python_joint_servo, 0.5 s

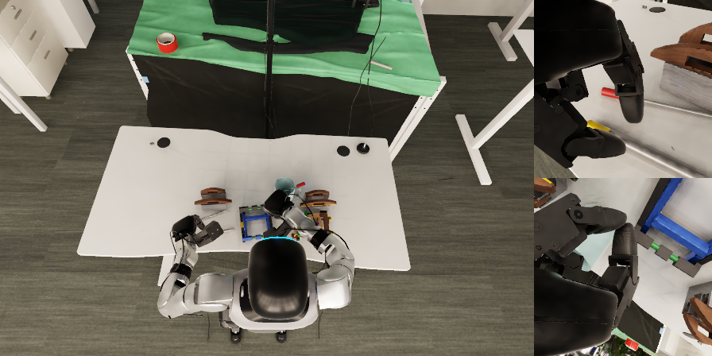R joints -33 -26 48 9 -60 0 16, 316 -23 77, 16 -10 -98, 53 85 0, 0, tips 5 82 125, 4 88 122, -44 44 62. L joints 5 44 -16 1 18 25 5, 259 242 40, 7 -26 -96, -98 -22 -1, 21, tips 17 -67 129, 16 -92 131, -33 -36 59. Camera -133 37 1129, 50 -3 -87, -1 -100 2
right.servo_j([-0.575, -0.448, 0.830, 0.155, -1.052, -0.004, 0.288])
right.gripper.move(0.000)
right.move_thumb(0.005, 0.082, 0.125)
right.move_index(0.004, 0.088, 0.122)
right.move_middle(-0.044, 0.044, 0.062)
left.servo_j([0.088, 0.767, -0.279, 0.015, 0.317, 0.444, 0.089])
left.gripper.move(0.021)
left.move_thumb(0.017, -0.067, 0.129)
left.move_index(0.016, -0.092, 0.131)
left.move_middle(-0.033, -0.036, 0.059)

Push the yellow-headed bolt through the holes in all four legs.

right.servo_j([-0.573, -0.387, 0.876, 0.329, -1.092, -0.023, 0.141])
right.move_thumb(0.005, 0.081, 0.126)
left.servo_j([0.132, 0.831, -0.188, 0.201, 0.224, 0.204, 0.084])
left.gripper.move(0.028)
left.move_thumb(0.017, -0.068, 0.129)
left.move_index(0.016, -0.091, 0.131)
